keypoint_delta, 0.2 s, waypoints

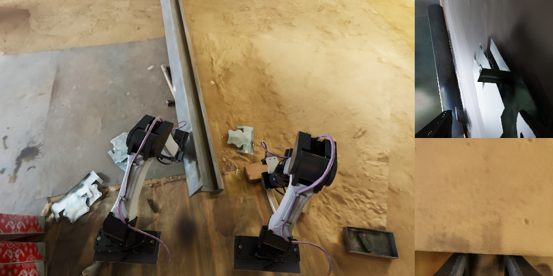R 246 994 405, -21 93 30, 97 15 21, 25. L -271 978 585, -81 31 49, 24 95 -20, 44. Camera 1023, 0 85 53, 100 0 0

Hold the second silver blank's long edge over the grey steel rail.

R500490501526505504477497494 L500500500501504499499496501
